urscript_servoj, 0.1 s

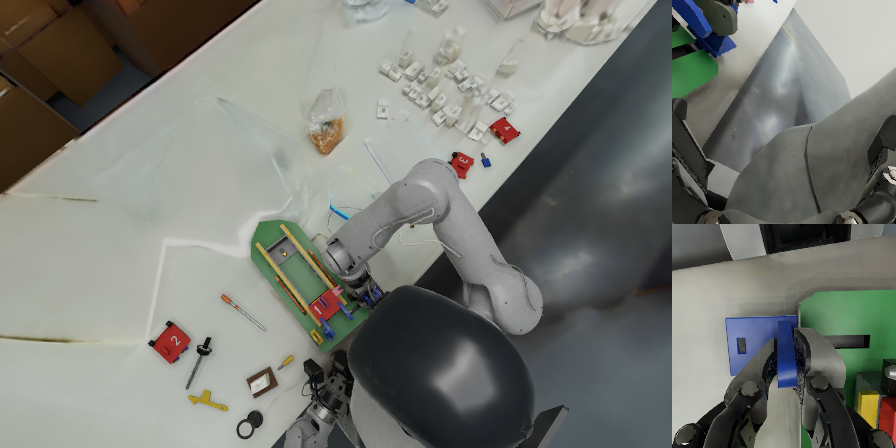R joints 37 -82 -63 -108 -78 -32 -36, 211 -97 58, -51 9 -86, 16 99 1, 11. L joints -68 30 125 -122 30 -41 3, 121 47 120, 13 -99 -3, -65 -11 76, 119. Camera 209 44 1186, 20 -22 -95, -74 -68 0
servoj([0.6384, -1.4344, -1.0982, -1.8787, -1.3607, -0.5519, -0.6260]) # right
rq_move(233) # right
servoj([-1.1815, 0.5162, 2.1858, -2.1223, 0.5220, -0.7181, 0.0464]) # left
rq_move(2) # left

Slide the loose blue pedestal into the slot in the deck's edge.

servoj([0.6293, -1.4200, -1.1038, -1.8703, -1.3668, -0.5389, -0.6393]) # right
rq_move(255) # right
rq_move(1) # left
